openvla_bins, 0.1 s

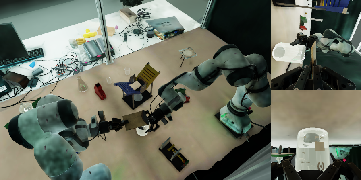R 45 258 1163, -78 63 5, 52 68 -52, 88. L -56 205 1074, 98 -20 9, -7 -69 -72, 6. Camera 1154, 0 -60 -80

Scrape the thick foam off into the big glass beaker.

135 124 129 128 128 128 255 131 122 129 116 135 124 0
